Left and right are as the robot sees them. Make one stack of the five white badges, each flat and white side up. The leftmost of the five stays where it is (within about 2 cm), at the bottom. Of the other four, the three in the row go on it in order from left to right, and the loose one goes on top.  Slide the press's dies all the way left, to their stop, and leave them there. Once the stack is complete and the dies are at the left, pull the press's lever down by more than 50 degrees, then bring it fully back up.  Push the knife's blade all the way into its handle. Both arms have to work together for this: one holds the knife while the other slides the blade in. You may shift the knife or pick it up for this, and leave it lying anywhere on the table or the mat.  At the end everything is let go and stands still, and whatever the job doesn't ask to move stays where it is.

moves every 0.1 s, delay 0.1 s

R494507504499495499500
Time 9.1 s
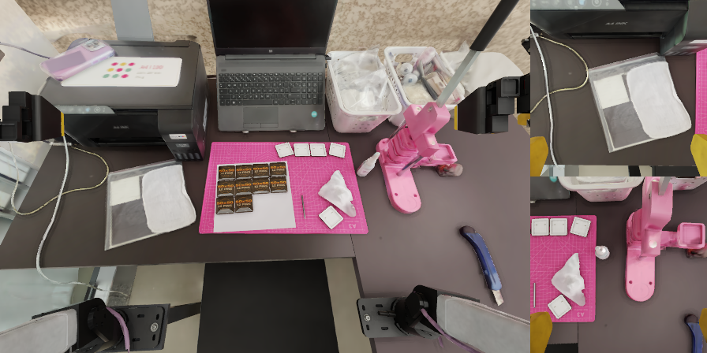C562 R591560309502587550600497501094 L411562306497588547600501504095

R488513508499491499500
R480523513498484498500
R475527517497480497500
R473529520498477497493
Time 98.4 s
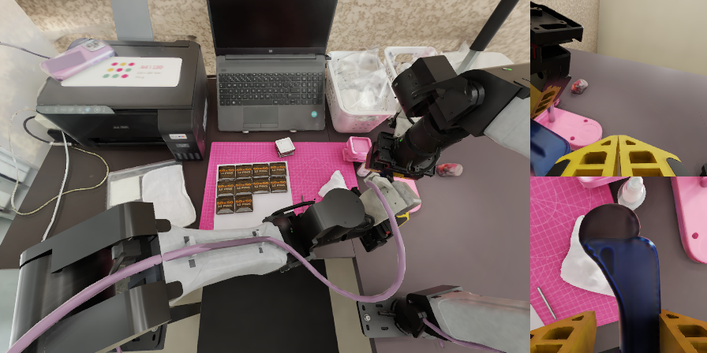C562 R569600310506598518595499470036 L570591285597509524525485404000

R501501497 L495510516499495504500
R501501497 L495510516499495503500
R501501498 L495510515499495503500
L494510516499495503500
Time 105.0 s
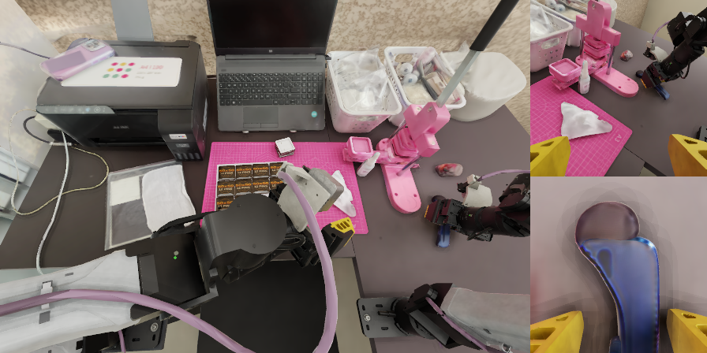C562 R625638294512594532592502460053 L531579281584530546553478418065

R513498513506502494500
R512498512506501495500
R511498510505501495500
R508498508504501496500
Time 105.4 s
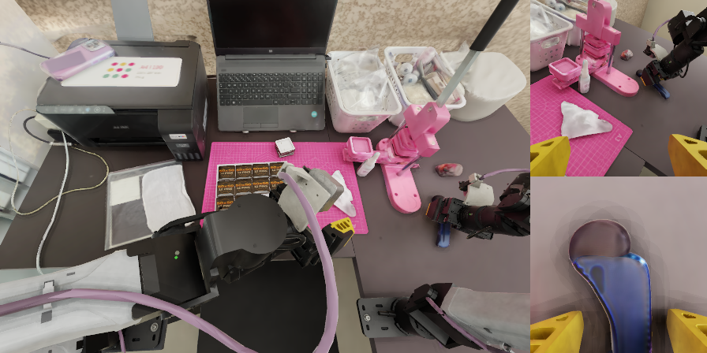C562 R627638296514593534592501460053 L531579281584530546553479418065

R500500500500500500500
R500500500
hold
hold
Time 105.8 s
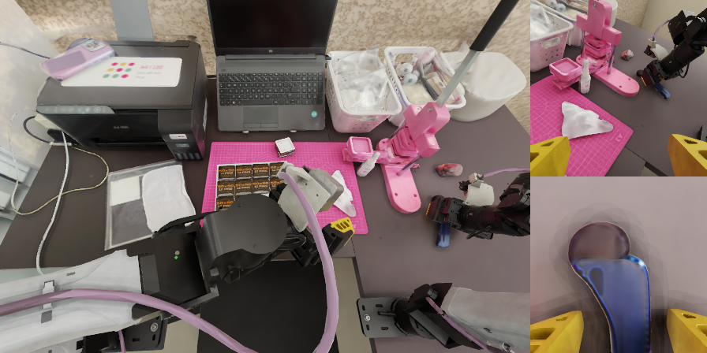C562 R627638296515593535592501460053 L531579281583530546553479418065

R500484501
R500468501
R497448505503498499500
R497429514509497495500
R497417523514495492500
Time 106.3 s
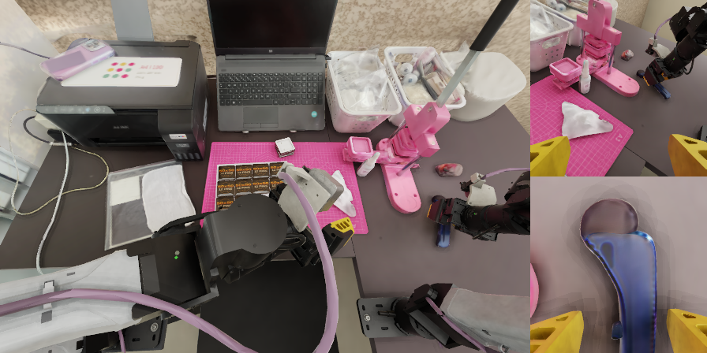C562 R625633293510595530592503460053 L531579281583530546553479418065

R492415526516493493500
R487418525515492495500
R485419524515492496500
R484417524516493496500
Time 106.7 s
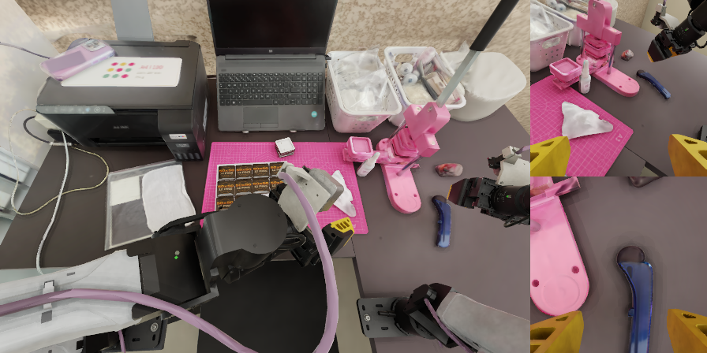C562 R623612299513590541594502466053 L531579281583530546553479418065

R484416524517493495500
R483415526517493495500
R483415528518492495500
R483416532518492495500
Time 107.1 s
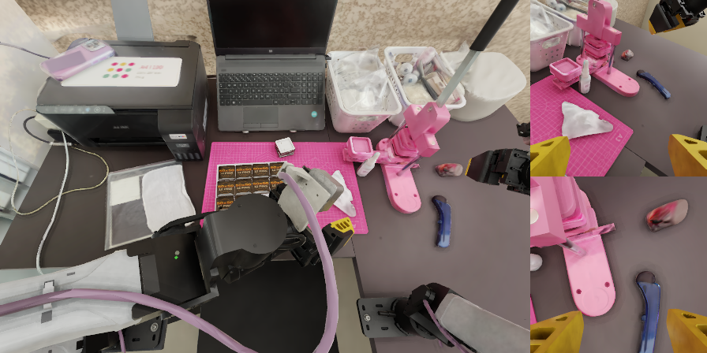C562 R618591306511585551596503474053 L531579281583530546553479418065

R483419535518493495500
R483424539517493495500
R483427542517493496500
R486433540516495496500
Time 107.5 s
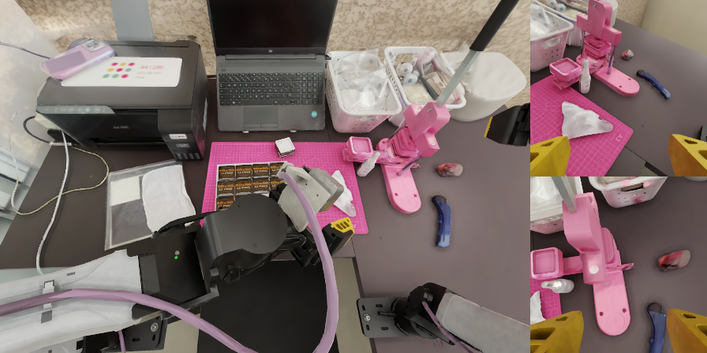C562 R613571316508578562598503483053 L531579281583530546553479418065

R488439537516496496500
R490445534515497496500
R491447533515497496500
R492446534515497496500
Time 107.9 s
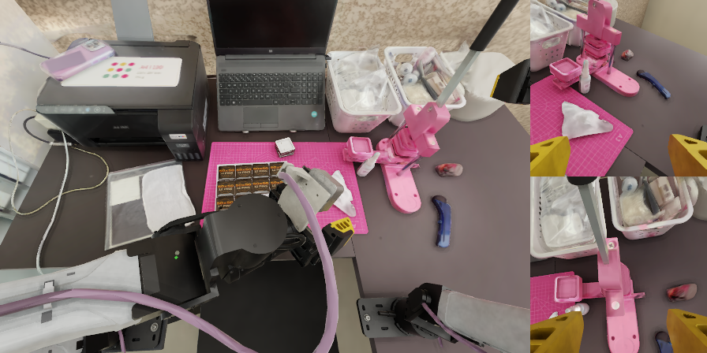C562 R609559327505573568599503489053 L531579281583530546553479418065

R492445534516497495500
R492445534516497495500
R491446533516497495500
R493451527514498495500
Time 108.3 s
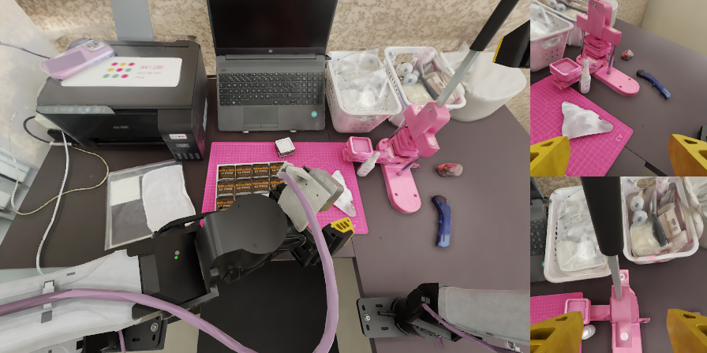C562 R607550338502568573600503494053 L531579281583530546553479418065

R494456521513499496500
R497464511511501496500
R498469505510501497500
R499472502510501497500
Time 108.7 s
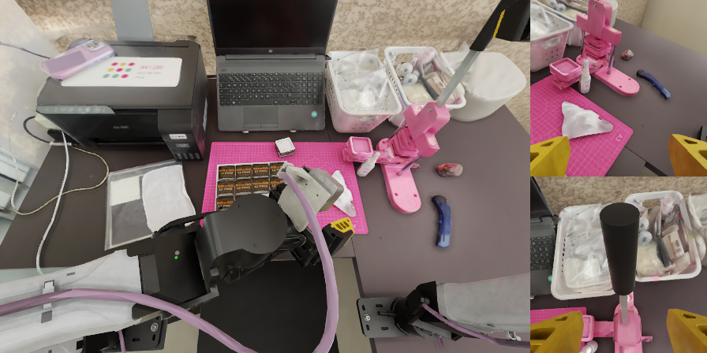C562 R605545344501565576600502497053 L531579281583530546553479418065

R499471502510501497500
R499470503511501496500
R499470503511501496500
R499473503510501496500
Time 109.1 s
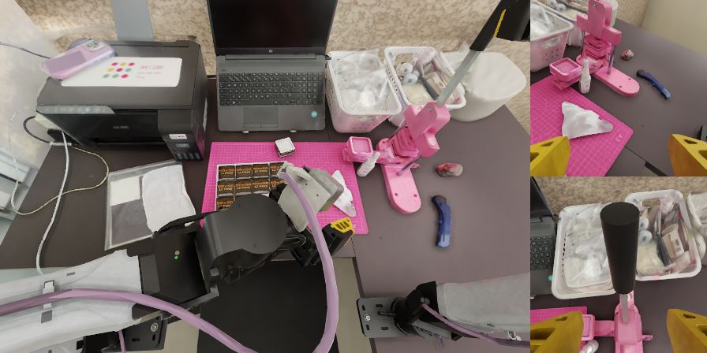C562 R605544344501565576600502496053 L531579281583530546553479418065

R500477502509501497500
R500482500507501498500
R500487498505500498500
R499492498
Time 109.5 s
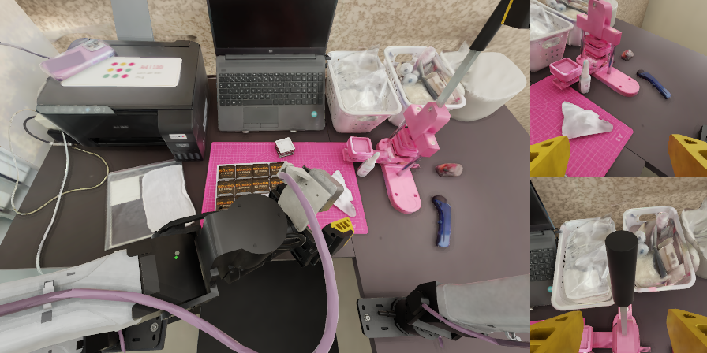C562 R605539345504560580600500495053 L531579281583530546553479418065

R500497499
hold
R500504500
R500504500
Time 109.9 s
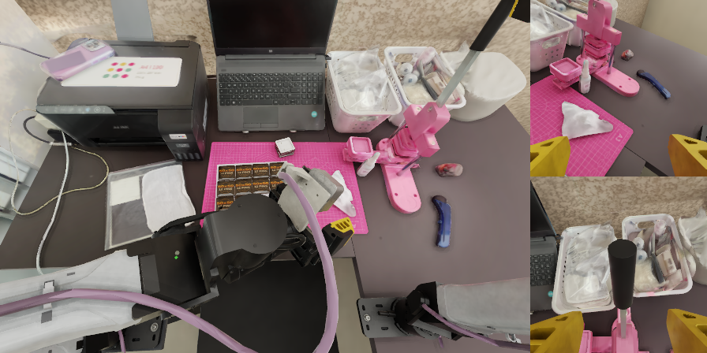C562 R605537345504557582600499495053 L531579281583530546553479418065

R500503500
R500503500
R500503500
R500503500
R500503500
R500503500
R500507505
R500511511
R501517520
R501522527
R503524527
R504522525498501501495
R504517521499501501495
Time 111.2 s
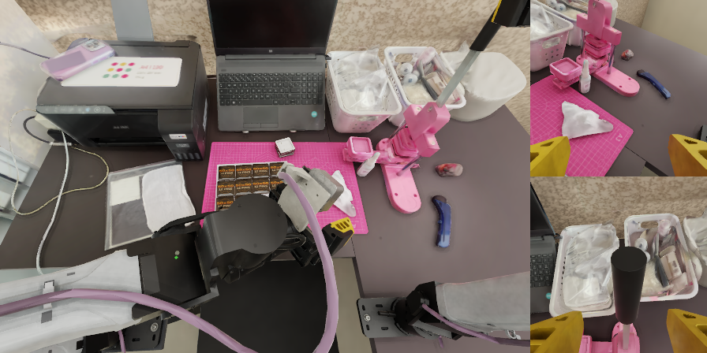C562 R605541350503559581600499497053 L531579281583530546553479418065

R503513519500501501494
R502512517
R502511516
R501510513
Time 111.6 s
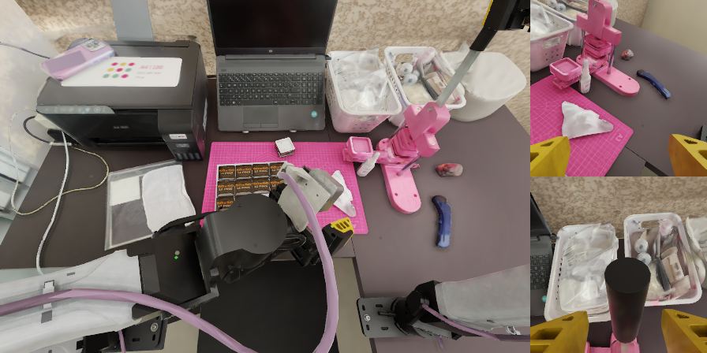C562 R605544354503559581600499497046 L531579281583530546553479418065

R502512513
R502513513
R502514514
R502514512
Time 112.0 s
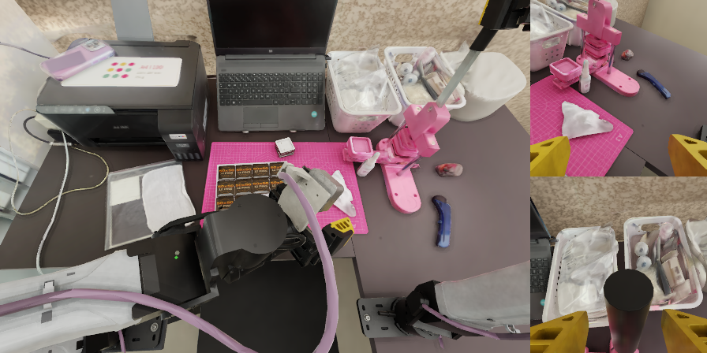C562 R605545356503558581600499497046 L531580281583530546553479418065

R501512510499502501495
R501510507499502501495
R501509507499502501494
R501510506499502502494
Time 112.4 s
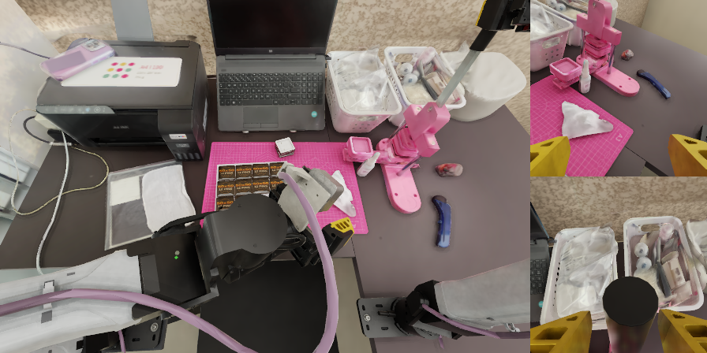C562 R605546358504558581600498497041 L531580281583530546553479418065

R502510506499502502494
R501509505499501502494
R501505504499500501494
R500502502500500500494
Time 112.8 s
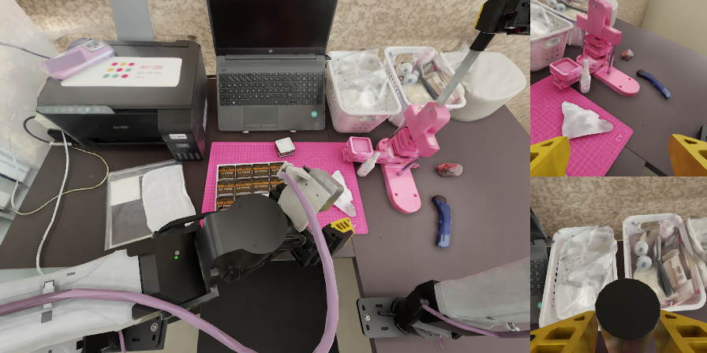C562 R606548359504559581600500496033 L531580281583530546553479418065

R500500500500500500494
R500498499501500500494
R500498499500500500494
R500498499500500500494
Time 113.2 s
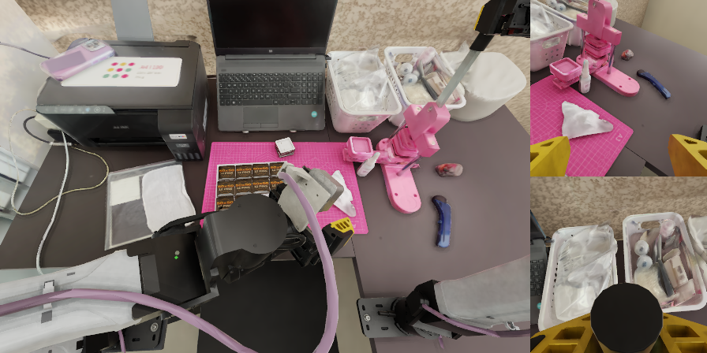C562 R606549359504559581600500495025 L531580281583530546553479418065

R499498499500500500494
R499498499500500500495
R499498499500500500495
R499498499500500500507
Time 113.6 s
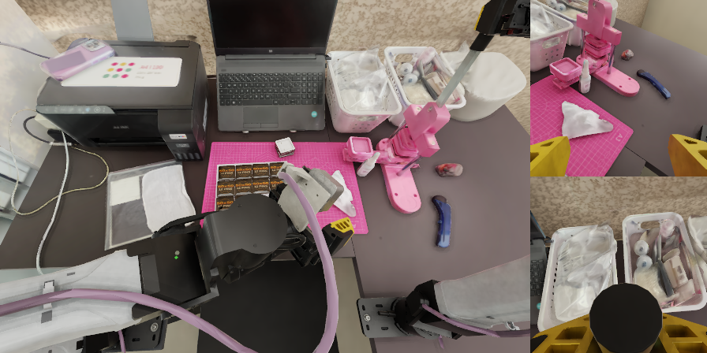C562 R606549359504559581600500495024 L531580281583530546553479418065

R500498499
R499498499
R499498499
R499498499
R500498499
R500498499
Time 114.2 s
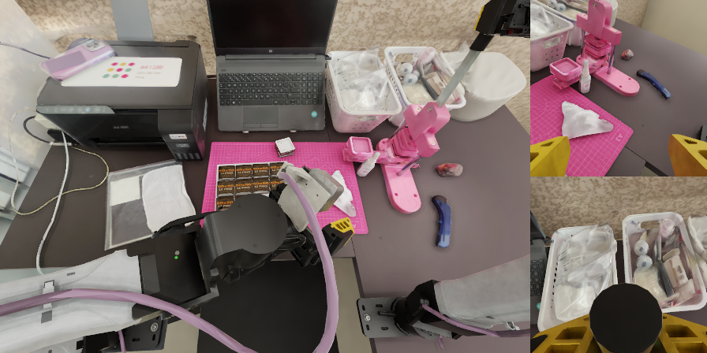C562 R606549359504559581600500495024 L531580281583530546553479418065

R499498499
R499498499
R500498499
R500498499
R500498499
hold
R499497493503500500500
R499495486506500500500
R499494474511499500500
R498492462514499499500
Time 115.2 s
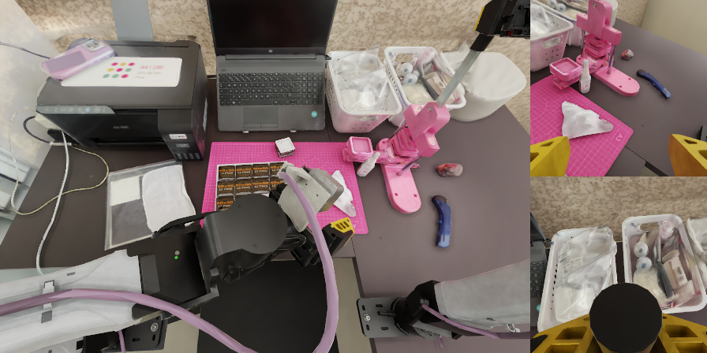C562 R606548358505556582600500495024 L531580281583530546553479418065

R496494456516499499500
R496496456517498500500
R496500459518497499500
R497502461518497499500
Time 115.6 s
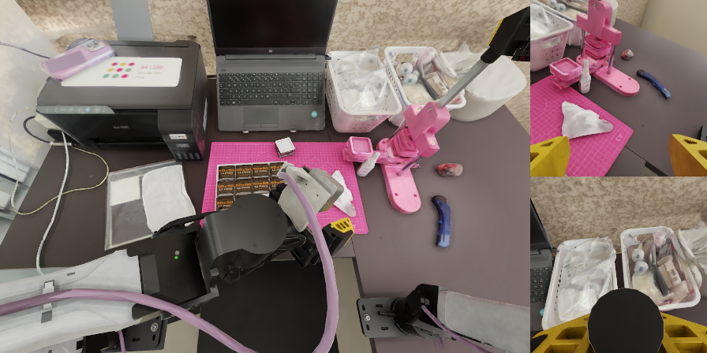C562 R605547345506542590600500493024 L531580281583530546553479418065

R497505461518497499500
R497508460518498499500
R498511462518498499500
R498512466516498499500
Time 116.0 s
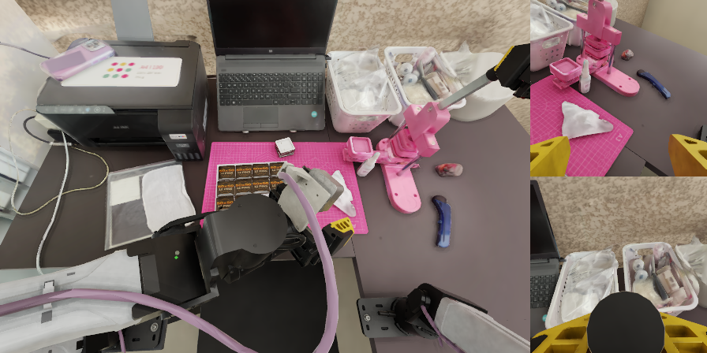C562 R604549333505525597600500494024 L531580281583530546553479418065

R499509475513498499500
R499508480511499500500
R500508483510499500500
R500508483510499500500
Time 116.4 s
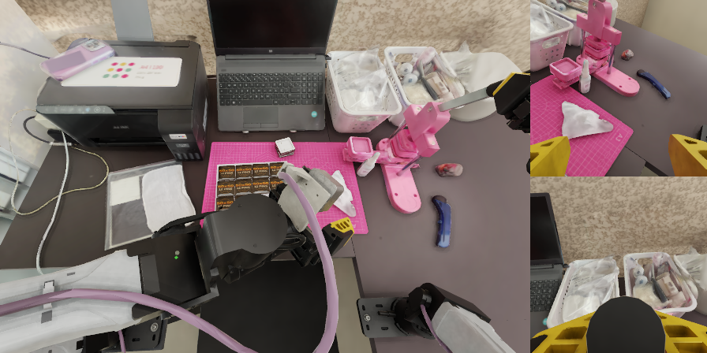C562 R604552325505513599600500495024 L531580281583530546553479418065

R500507485508499501500
R500506487507500501500
R501505489506500501500
R501505489506500502500
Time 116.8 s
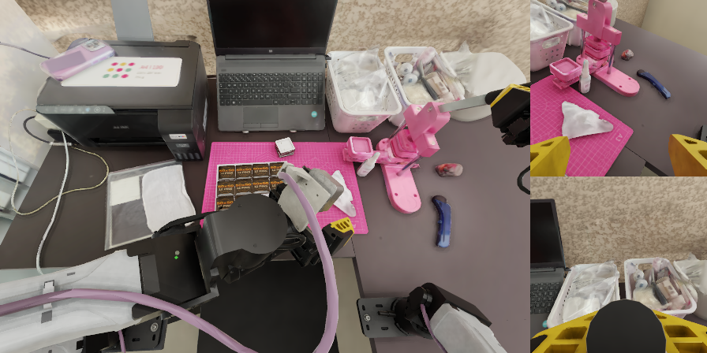C562 R604554322504506600600499496024 L531580281583530546553479418065

R501505489506500501500
R501506489506500502500
R501505490505500502500
R501503492504500502500
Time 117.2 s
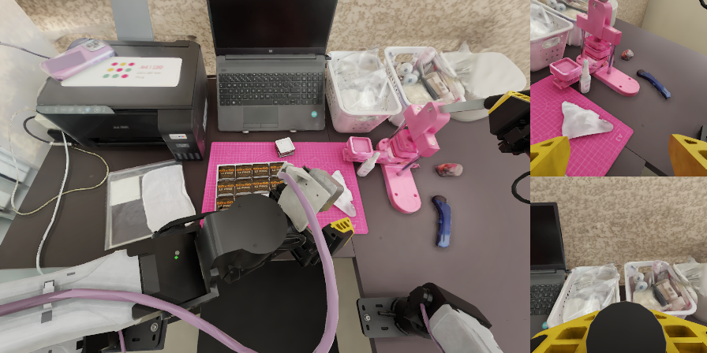C562 R603556320504503600600498496024 L531580281583530546553479418065

R501501494503501502500
R501501495503501502500
R501501495503501502500
R501501495503501502500
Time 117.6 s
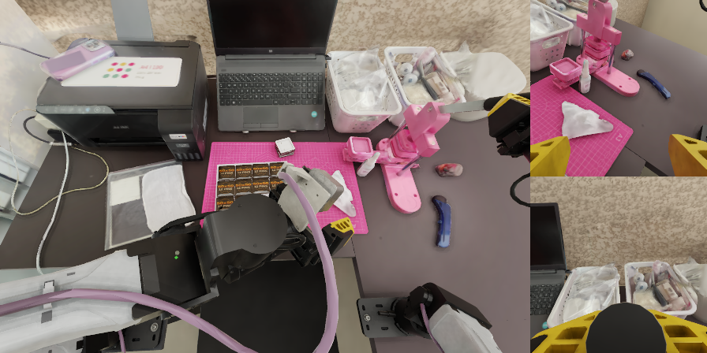C562 R603556320504502600600498496024 L531580281583530546553479418065

R501500496502500502500
R501499497
R501499498
R501498498
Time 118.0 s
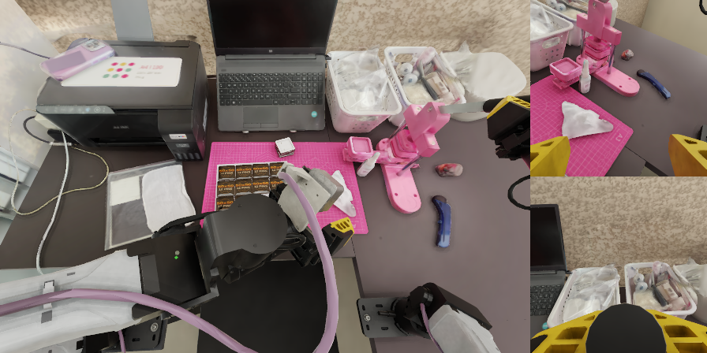C562 R603557319504501600600499496024 L531580281583530546553479418065

R501498498
R501498498
R501498498
R501498498
R501498498
R501498498
R501498498
R500494503499501502500
R498491508496501502500
R498484519491501502500
R499479527487501502500
R499478533484500501500
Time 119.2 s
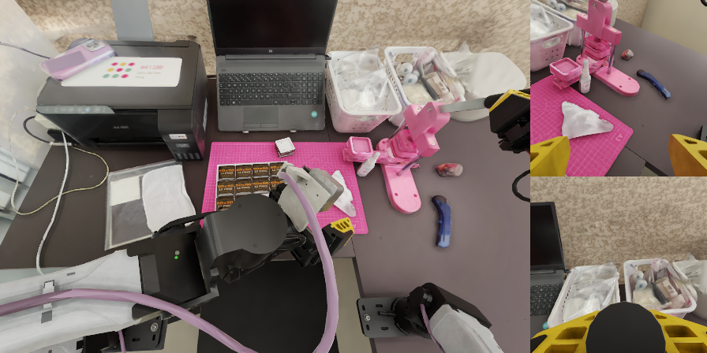C562 R604554322505507600600501495024 L531580281583530546553479418065

R499480535484499500500
R499483537484499499500
R499486538484498498500
R500490539484498498500
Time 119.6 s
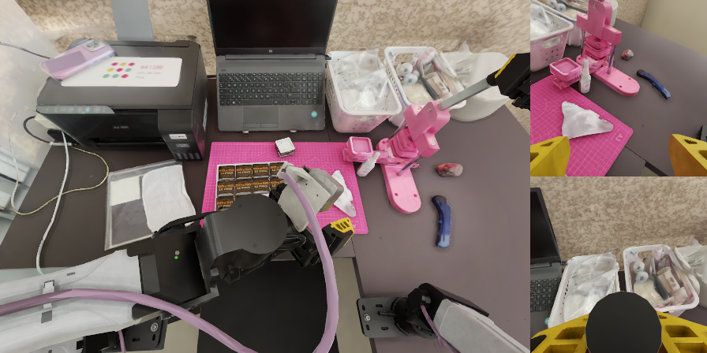C562 R604549333506525597600503493024 L531580281583530546553479418065

R500492539484498498500
R500496538485498498500
R500499535486498499500
R500500527489498499500
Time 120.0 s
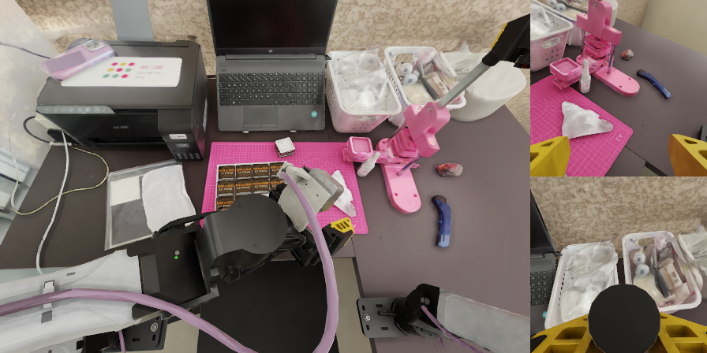C562 R605546345505542591600501493024 L531580281583530546553479418065

R500502522491498499500
R500503519492498499500
R499503518493498499500
R500503517494498499500
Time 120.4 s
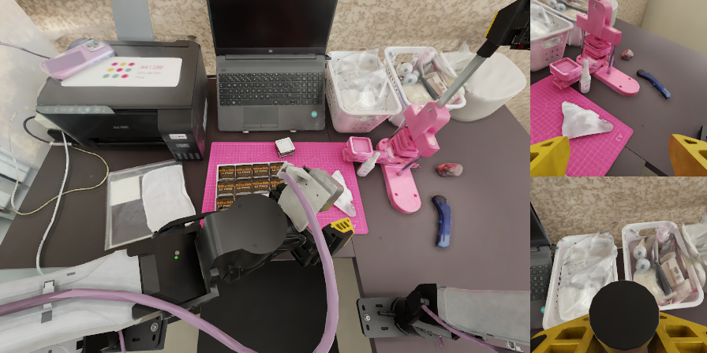C562 R605547352505551586600501493024 L531580281583530546553479418065

R500503515495498499500
R499503512497498499500
R499502512497497499500
R499502513497497499500
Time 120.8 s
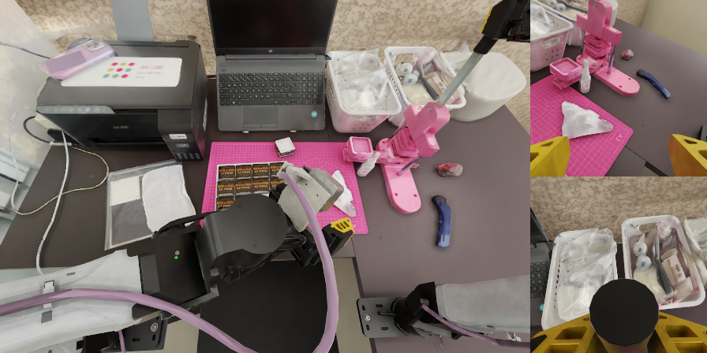C562 R606547355505555583600501493024 L531580281583530546553479418065

R499503514496498499500
R498503512498498499500
R499502509
R499501506
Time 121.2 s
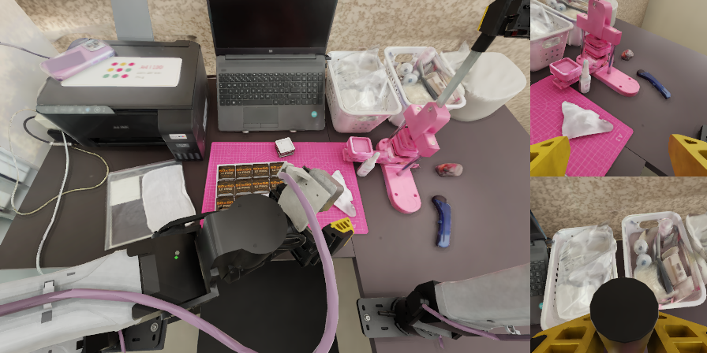C562 R606548357505558581600501494024 L531580281583530546553479418065

R499501506500498499532
R498501506500497499532
R498502506499497498519
R499506506498498499500
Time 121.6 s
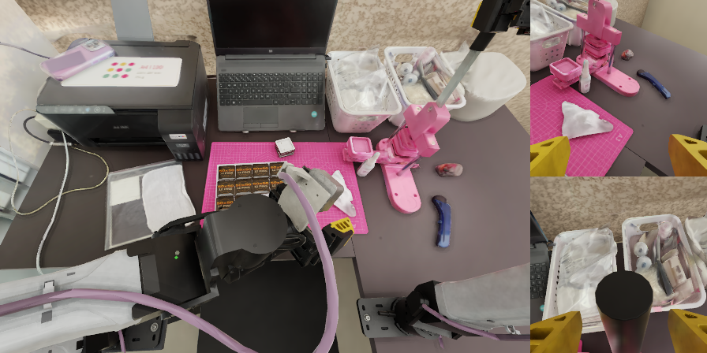C562 R606546357505557582600501494055 L531580281583530546553479418065

R499509505497498499500
R500510503497498499500
R499506500
R499502499
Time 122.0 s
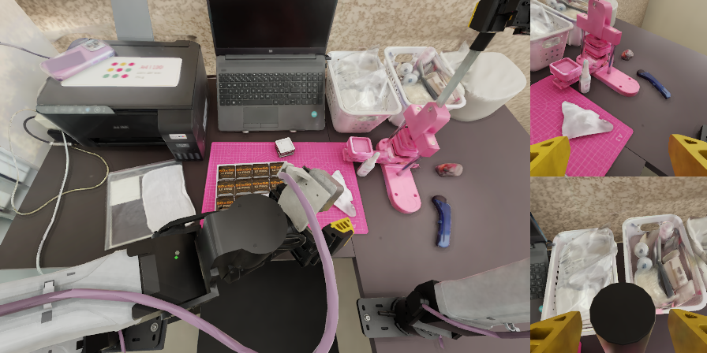C562 R606548359504558581600501495055 L531580281583530546553479418065

hold
hold
hold
hold
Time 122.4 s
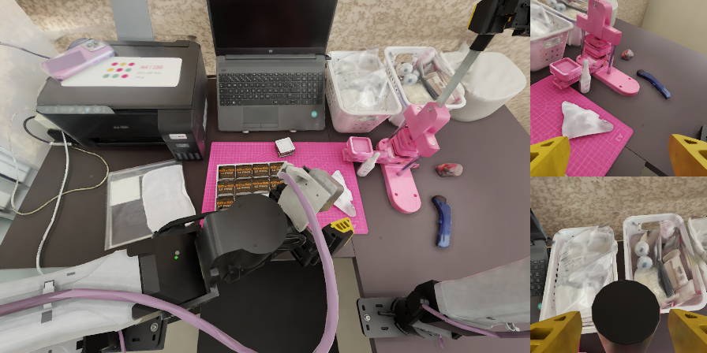C562 R606548359504558581600500496055 L531580281583530546553479418065

hold
R499495493
R499490486
R499482475500500500511
R498472465501500500511
R498463458503501499512
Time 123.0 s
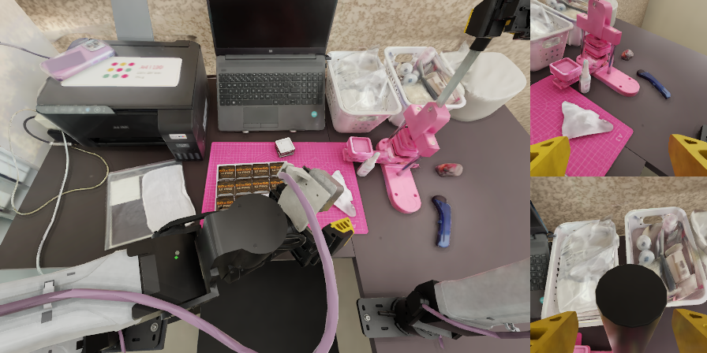C562 R605549356502561579600501496063 L531580281583530546553479418065

R498458456504501499507
R497466462503500499507
R498476470
R499490481
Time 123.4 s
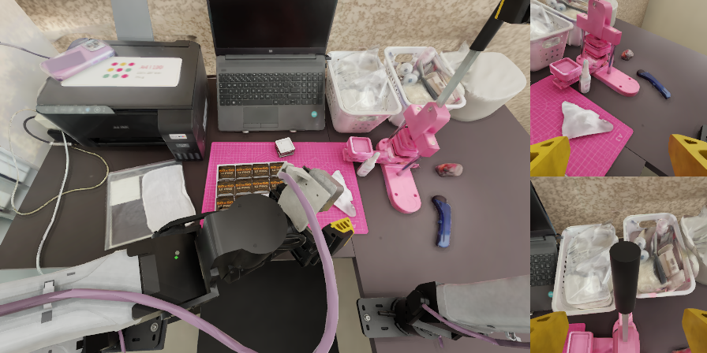C562 R605538346504558581600500496074 L531580281583530546553479418065

R499496488
R499496492
R500494494
R500493495
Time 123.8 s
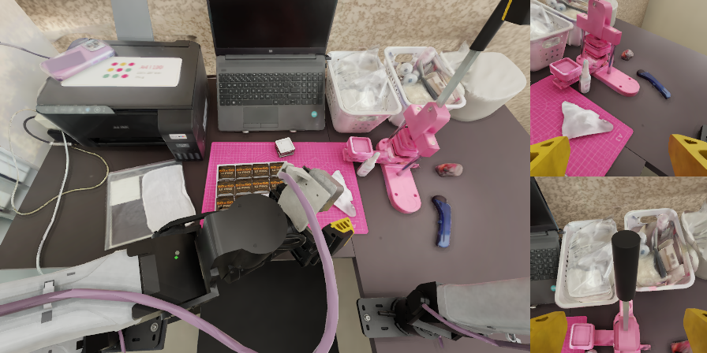C562 R604538343503560580600500496075 L531580281583530546553479418065

R500493495
R500493495
R500494496
R500495497
